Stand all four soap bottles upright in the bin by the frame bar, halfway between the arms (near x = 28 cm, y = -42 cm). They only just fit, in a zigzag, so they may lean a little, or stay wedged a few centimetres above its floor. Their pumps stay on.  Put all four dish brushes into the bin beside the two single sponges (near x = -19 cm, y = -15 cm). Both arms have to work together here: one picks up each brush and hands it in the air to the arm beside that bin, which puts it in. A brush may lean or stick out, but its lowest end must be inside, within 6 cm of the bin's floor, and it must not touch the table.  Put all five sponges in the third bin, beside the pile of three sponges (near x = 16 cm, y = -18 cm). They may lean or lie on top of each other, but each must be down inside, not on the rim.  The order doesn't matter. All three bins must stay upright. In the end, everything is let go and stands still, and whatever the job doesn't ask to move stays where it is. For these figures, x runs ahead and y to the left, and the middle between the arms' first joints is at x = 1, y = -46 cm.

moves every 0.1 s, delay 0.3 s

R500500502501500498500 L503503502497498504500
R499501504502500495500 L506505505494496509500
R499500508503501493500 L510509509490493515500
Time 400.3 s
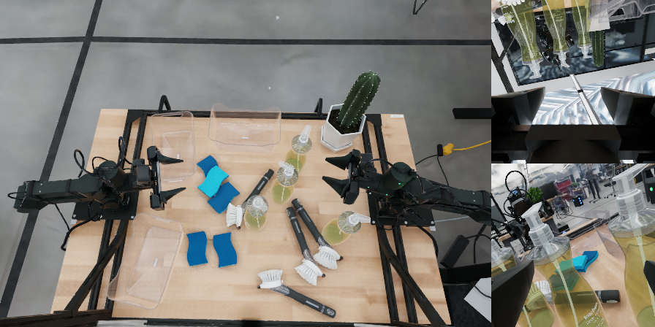C567 R561713335405503532530538587080 L457714329599497514486486598080

R499499510503502491500 L513511511486491519500
R498502513505502489500 L516514513484488524500
R497505517508503487500 L517516514482487526500
R496507520509503487500 L517518515482487527500
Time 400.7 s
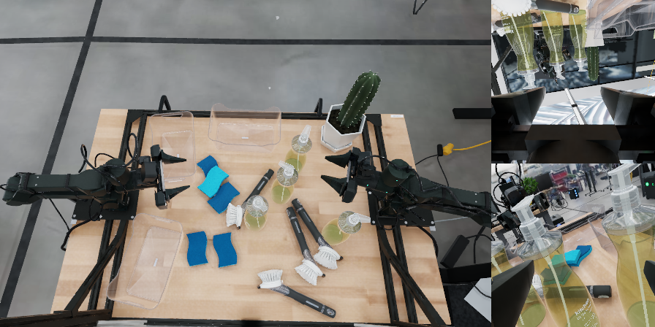C567 R561715337406512533535533588080 L460717332596518522479495598080

R495509520510503487500 L517518514481487528500
R495509519509502488500 L517518513481487528500
R494507516508502490500 L516516513482487527500
R493504513506502493500 L515517514482486527500
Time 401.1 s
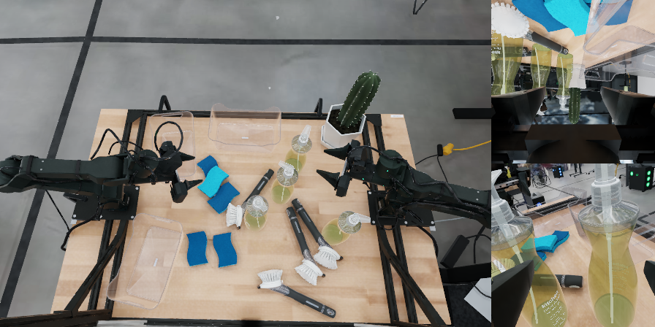C567 R560719344411524538543518589080 L467723337579554528463506593080

R492502509504501495500 L515517513482486527500
R493501507503501497500 L514518511483487527500
R494500505 L513518510483487526500
R496498503 L509518508486489522500
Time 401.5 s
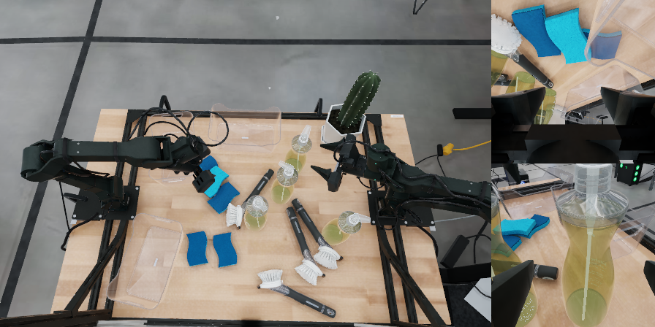C567 R558724350416534543546502589080 L474731343541589521440509580080

R497498501 L507517505488491518500
R498498501 L504515502492494512500
R499497500 L502512501495496508500
R500497501 L501506501497498503500
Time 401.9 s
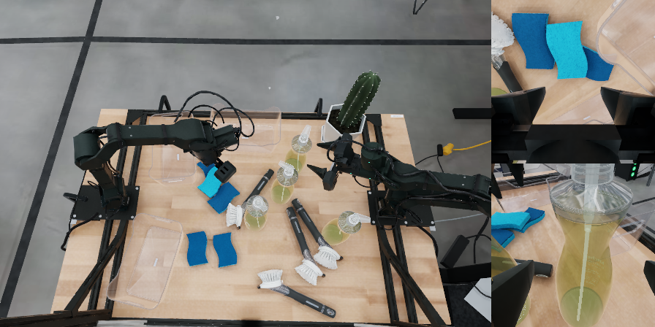C567 R556726351417536543547501588080 L479738347509599505426503568080

R499497500
R499497500
R499497501
R499497501
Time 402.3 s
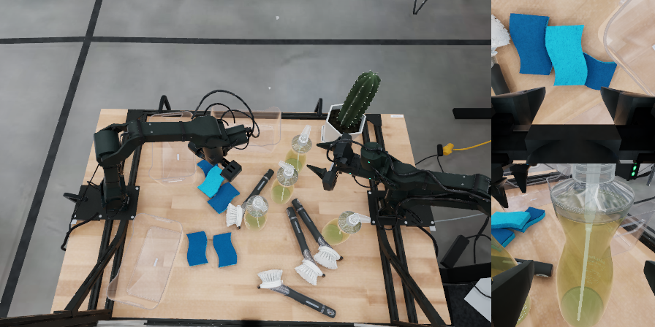C567 R556726351417536544547501588080 L479741348501600500424501565080

R499497500
R499497501
R499497501
R499497501
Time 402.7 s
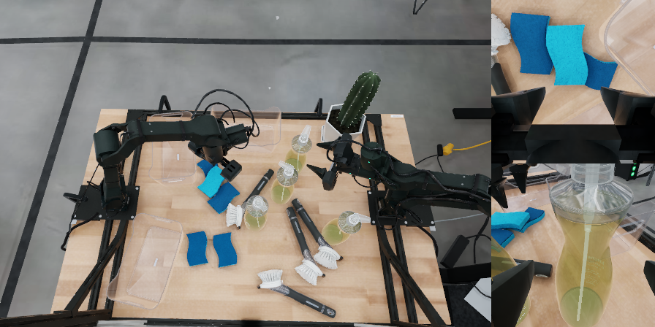C567 R556725351417535543546501589080 L480741348502600500424501565080

R499497501
R499497501
R499497500
R499496500
R499498500
R500498501
R500497501
R499497500
R499497500
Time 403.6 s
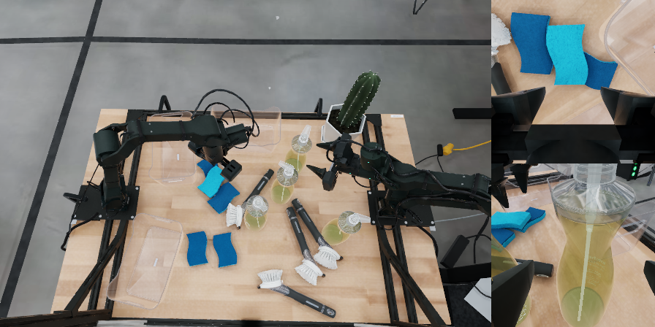C567 R556725351417535543547501588080 L480741348502600500424501565080

R499497501
R499497500
R499497500
R499497500
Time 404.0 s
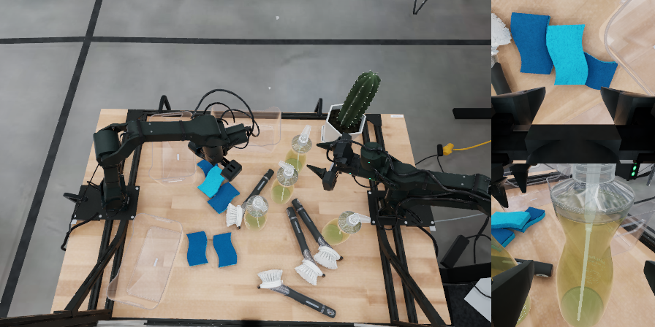C567 R556726351417536544547501588080 L480741348502600500424501565080

R499496501
R499497501
R493496504 L500509500
R486495507 L500518500501500501500
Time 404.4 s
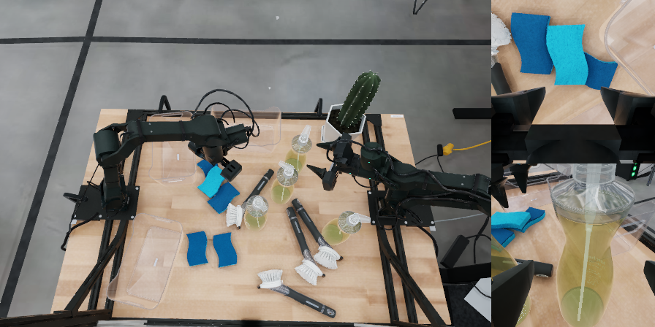C567 R556726351417536543547501588080 L480741348502600500424501565080

R480497511 L500526500
R476500513 L499529500500501501500
R478502512 L500526501
R482502510 L499521500
R486502507502500501500 L500516500
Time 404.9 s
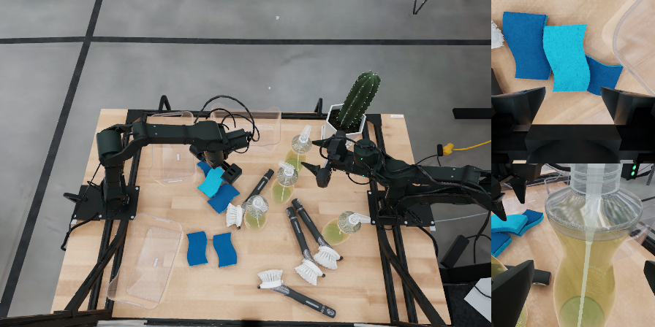C567 R550726355417536544547501588080 L480750347501600501424500565080

R487501507 L499514500
R492500504 L500508500
R497498502 L499504500
hold
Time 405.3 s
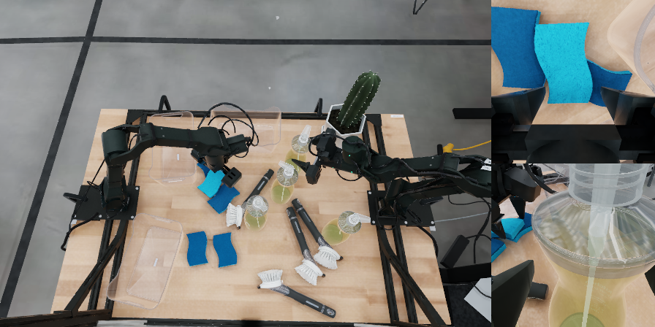C567 R544728357417535544547500588080 L479756348501600501424500565080

R499498501
R499497500
R499497501
R499498500
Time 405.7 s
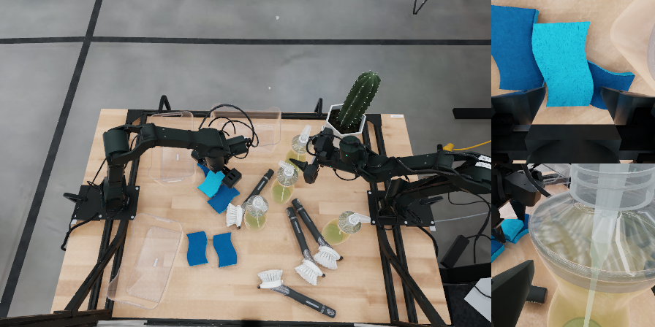C567 R543729358417535544547500588080 L479758348501600501424500565080

R499498501
R499498501
R499497501
R499498501
R498498500
R499498501
R498497500
R499497500
R499497501
R499498501
R499497501
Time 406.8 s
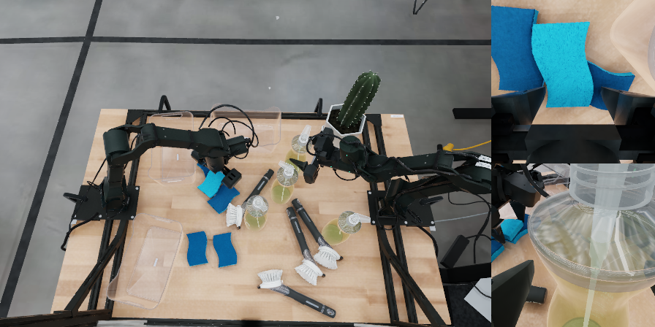C567 R543729358417535544547500588080 L479758348501600501425500566080

R499497501500500501460 L500500499500500500460
R499497501500500501460 L501499500500500500460
R499498501500500500460 L500500500500500500460
R498498500500500500460 L500500500500500500460
R498497500501500501460 L500500500500500500460
R499497500501500501460 L500500500500500500460
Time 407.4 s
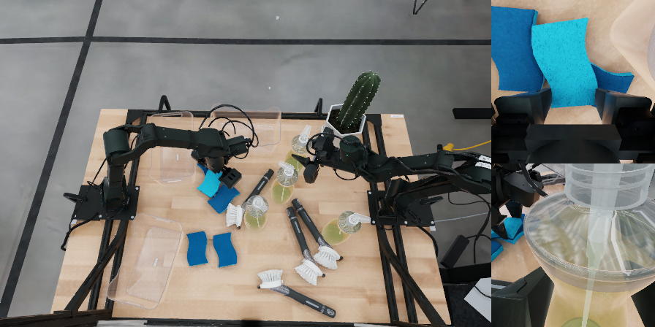C567 R543729358417535544547500588048 L479758348501600501425500566054

hold
R498497501
R499498501
R499497501
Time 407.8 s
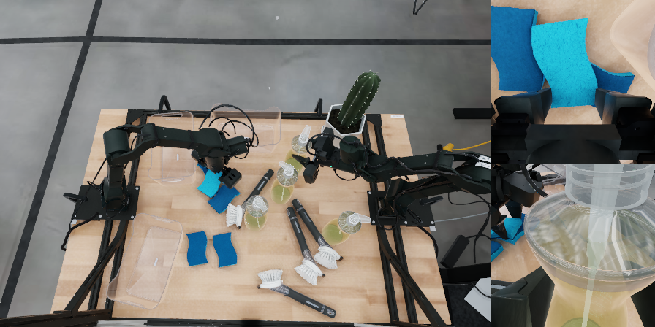C567 R543729358417535544547500588048 L479758348501600501425500566054

R498498500
R499497500
R499497500
R499498501
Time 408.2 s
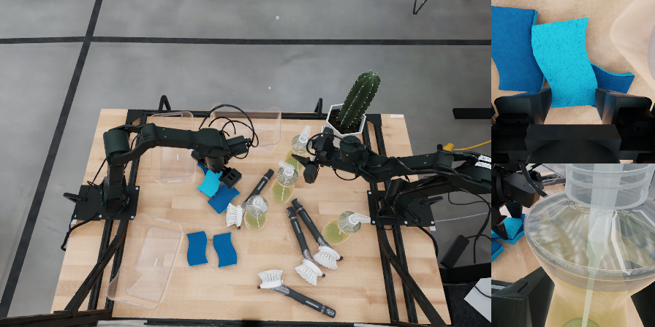C567 R543729358417535544547500588048 L479758348501600501425500566054

R498497500
R499496501
R499498500
R499498501
R498497500
R498497500
R499497501
R499486501 L500493500
R498474501 L500486500
R492458502497500499490 L501476500500499499490
R488449502495501498490 L500469500500497500490
R479440505494501497490 L500462499498489501490
R472438507493501496490 L500457499496482501490
R463442514495501498490 L495461502495481502490
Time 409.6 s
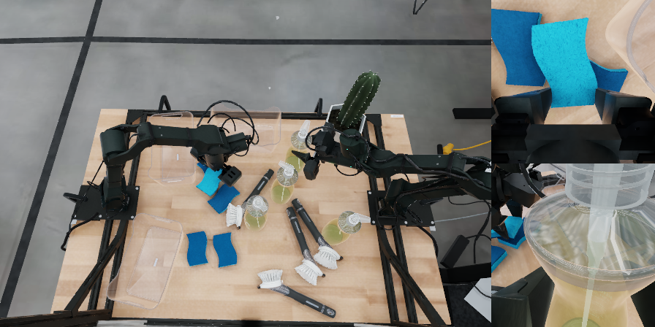C567 R541718358419541542547502588048 L480750348501600501424500565054

R458451520497501499490 L491465506496484502490
R451466528500501501490 L483474511497487501490
R448474534502501503490 L476479514498487501490
R447483538504501505490 L467488518499488500490
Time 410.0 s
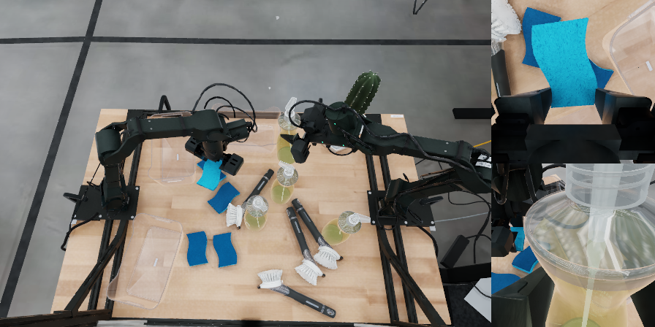C567 R527698364422549540548506587048 L478734349498600495411501546054

R447486539505500505490 L460493519500489500490
R447490538506500506490 L456501520501489500490
R447492538506500506490 L455504520502489499490
R452497535506500505490 L457511517502490499490
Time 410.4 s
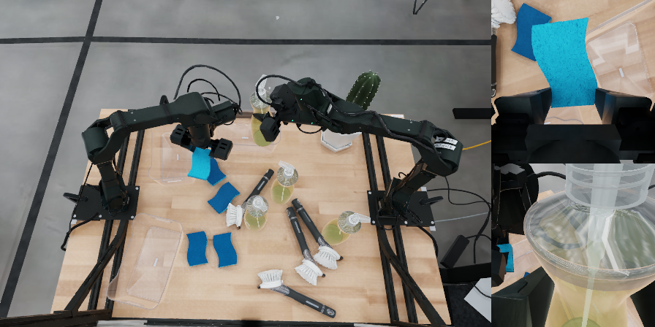C567 R506694378422546542550505587048 L466728355499600493405501530054

R456501533506501505490 L460515514503490500490
R469515522505501505490 L468523506504491501490
R480525515504500504490 L474526502505492500490
R491534507503500503490 L486531500504495500490
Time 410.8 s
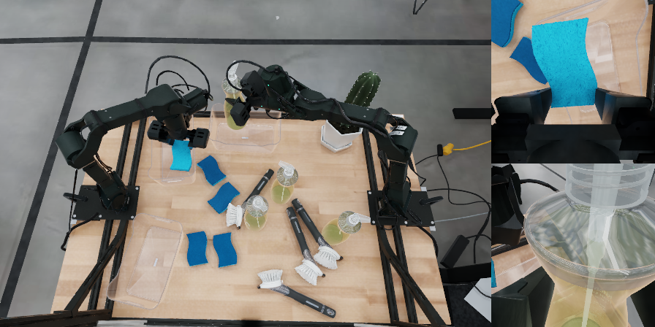C567 R489697391420540545549502587048 L450731361501600495402502518054

R496538504502500502490 L494535501502497500490
R498532501 L499534500
R497523501 L500531501
R497514501 L500525500
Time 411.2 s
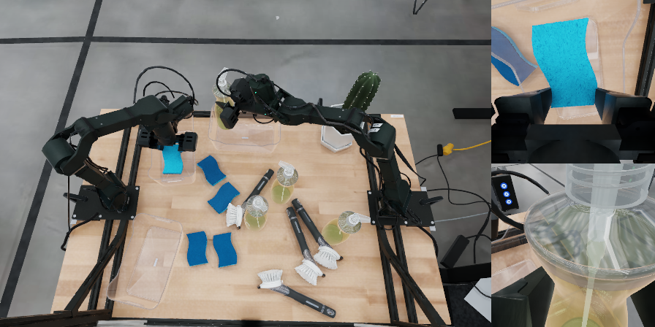C567 R482715396419536546550500587048 L441743362501600501400501509054

R498509501 L500521500
R498507501 L500515501
R498506502 L499513500
R498500500 L500506500
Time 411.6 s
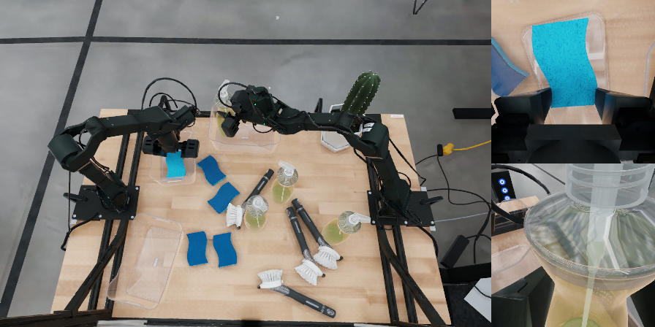C567 R482724396419537546550500587048 L441753362501600501400501509054

R498493501 L500503500
R498493501
R499493500
R499493500 L500500500500500500460
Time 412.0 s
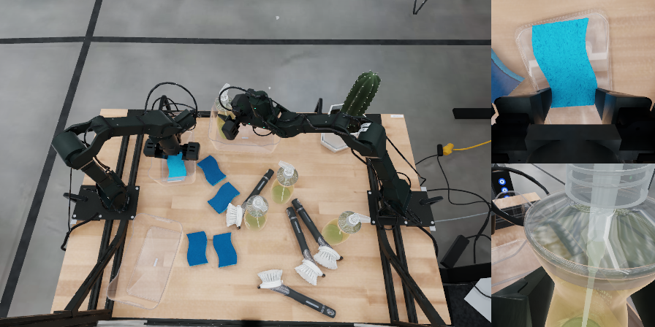C567 R482728396419536546550500587048 L441757362501600501400501508054

R498492501 L499500500500500500460
R499492501 L500500501500500500460
R498492501
R498493500
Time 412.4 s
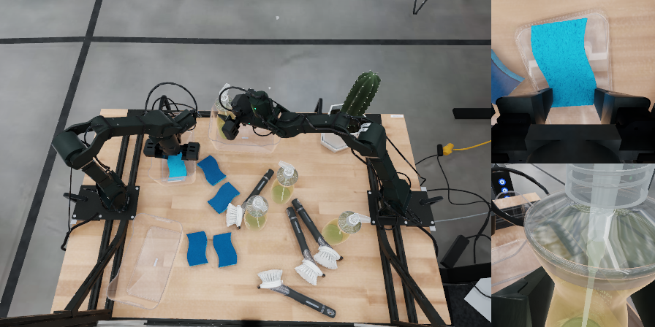C567 R482728396419536546550500587048 L441757362501600501400501508052

R498492500
R499493501
R499492501
R499493500
R498492500501500502515 L500500500500500500515
R498492501501500502515 L500500499500500500515
R499493501501500501514 L500500499500500500513
R500496502
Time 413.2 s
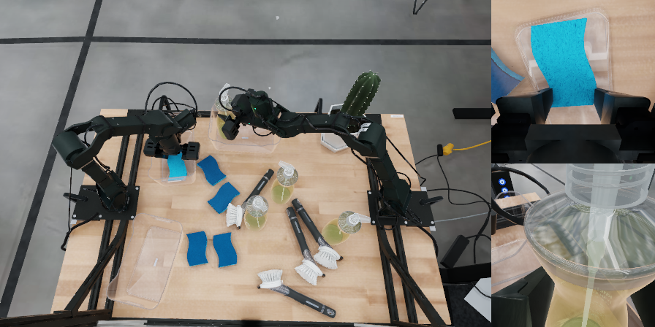C567 R482728396419536546550500587048 L441757362501600501400501508052

R499497501
R499496501
R498496500
R501495498 L499490500
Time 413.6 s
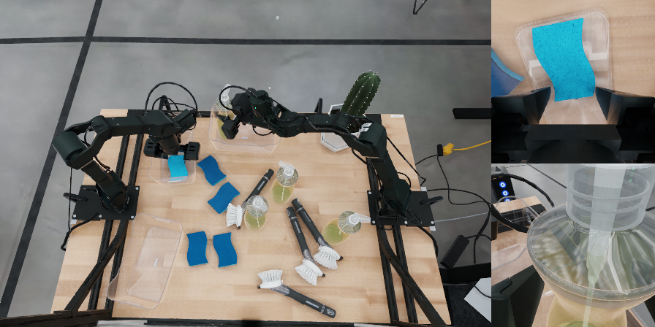C567 R482726396419535547550500587062 L441757362501600501400501508065

R505495498 L499479500
R515492492 L500465499
R523488487 L500456498
R535489480501496501500 L507456486498496498500
R542489474501492501500 L514462474496494496500
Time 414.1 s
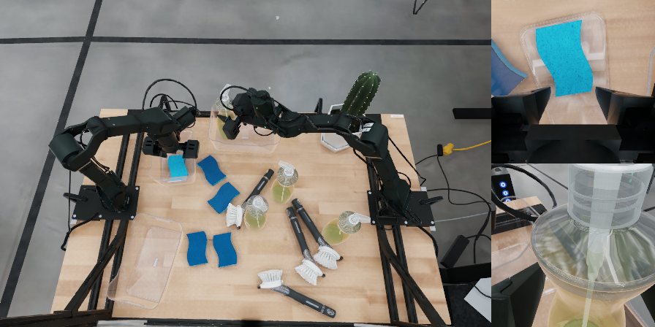C567 R484725395419535547550500587062 L441750362501600501400501508065

R547493470501488500500 L524469459495492494500
R548495469501488500500 L529473450495492494500
R548499467500487499500 L532482445495491494500
R548499466501488500500 L533488443495491494500
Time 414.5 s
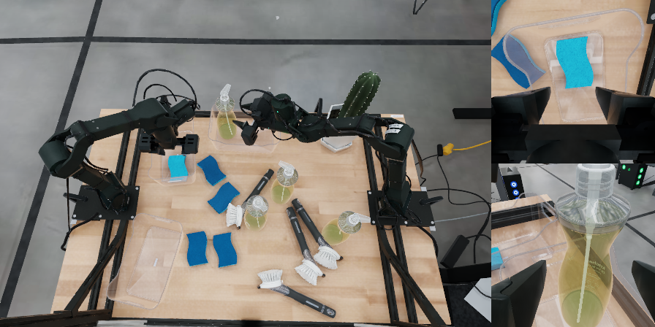C567 R498722386415534541543500590062 L445736355504600498400504503065

R547502464501489500500 L533496442495492494500
R546502464501489500500 L533501442495492493500
R543501460501489500500 L534506443495492493500
R542501458501490500500 L534507443495492494500
